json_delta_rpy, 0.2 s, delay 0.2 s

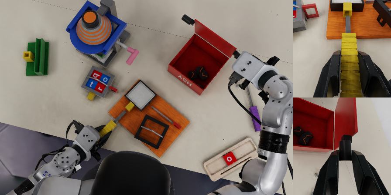R 411 -210 170, 64 46 -62, 77 -39 51, 17. L 172 112 22, 73 -46 -50, -52 -85 1, 20. Camera 85 -28 911, 23 5 -97, 21 -98 0

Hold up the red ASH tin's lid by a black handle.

{"right": {"grip": 0.08}, "left": {"position": {"x": -4.3, "y": 2.7, "z": -0.6}, "grip": 0.07}}
